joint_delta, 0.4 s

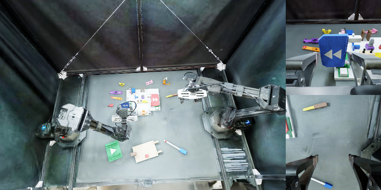R joints -27 -22 36 1 75 66, 95 -258 153, 0 0 -100, -5 -100 0, 62. L joints -12 28 27 69 84 -145, 124 119 73, 96 0 -28, 0 -100 -1, 52. Camera -269 8 1036, 44 -1 -90, -5 -100 -2

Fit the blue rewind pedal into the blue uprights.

R500500500500500500501 L503518482505504508494
